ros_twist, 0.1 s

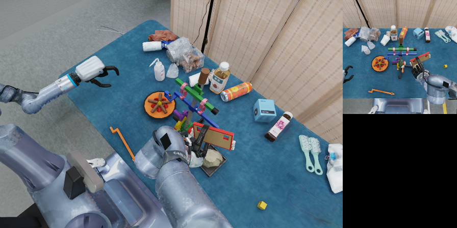R 416 -131 271, 99 9 -10, -7 -29 -96, 79, tips -12 82 134, -22 148 145, -24 79 88, -41 80 80, -57 82 66. L 356 330 170, 47 -46 -76, 84 -2 54, 51, tips 2 92 129, 19 133 151, 19 78 80, 37 82 73, 54 83 64. Camera 181 -221 850, 32 34 -89, 73 -68 0

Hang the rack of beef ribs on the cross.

right_twist: {linear: {x: 0.001, y: 0.078, z: -0.008}, angular: {x: 0.24, y: -0.09, z: -0.29}}
right_gripper: {position: 0.034}
right_thumb: {thumb_x: 0.000, thumb_y: 0.000, thumb_z: 0.000}
right_index: {index_x: 0.000, index_y: 0.000, index_z: 0.000}
right_middle: {middle_x: 0.000, middle_y: 0.000, middle_z: 0.000}
right_ring: {ring_x: 0.000, ring_y: 0.000, ring_z: 0.000}
right_little: {little_x: 0.000, little_y: 0.000, little_z: 0.000}
left_twist: {linear: {x: 0.000, y: 0.000, z: 0.000}, angular: {x: 0.00, y: 0.00, z: 0.00}}
left_gripper: {position: 0.050}
left_thumb: {thumb_x: 0.000, thumb_y: 0.000, thumb_z: 0.000}
left_index: {index_x: 0.000, index_y: 0.000, index_z: 0.000}
left_middle: {middle_x: 0.000, middle_y: 0.000, middle_z: 0.000}
left_ring: {ring_x: 0.000, ring_y: 0.000, ring_z: 0.000}
left_little: {little_x: 0.000, little_y: 0.000, little_z: 0.000}
